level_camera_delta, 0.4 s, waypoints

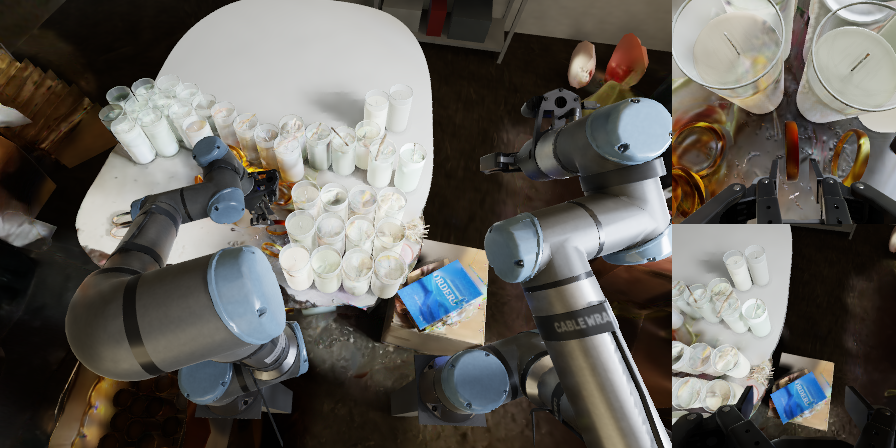R 337 582 448, 0 87 49, 100 1 -3, 88. L -206 903 527, 26 96 1, 5 -1 -100, 34. Camera 1011, -1 87 49, 100 2 0

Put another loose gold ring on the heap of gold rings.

L503514500500500500501
